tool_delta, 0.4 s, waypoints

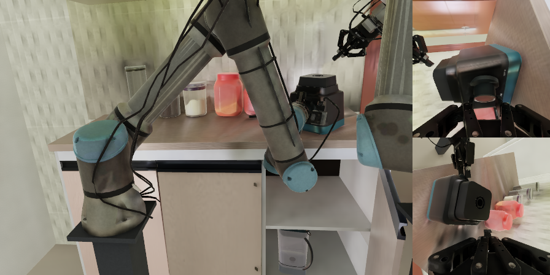R 484 86 1126, -58 68 45, -54 -73 42, 0. L 323 254 1020, 38 14 92, -17 98 -8, 47. Camera 1019, -2 31 95, 100 6 0

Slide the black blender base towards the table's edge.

R500500500500500500501 L499497498500500499461
